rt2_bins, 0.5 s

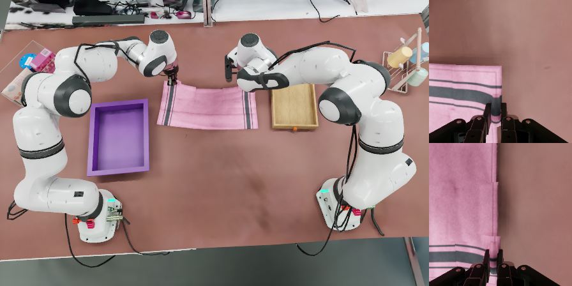R 553 -152 54, 5 0 -100, 100 -3 5, 12. L 591 190 59, 6 -2 -100, 99 -16 7, 12. Camera -152 11 1258, 32 0 -95, -5 -100 -1

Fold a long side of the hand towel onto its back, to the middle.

0 84 129 151 127 101 129 254 85 135 151 123 102 128 254
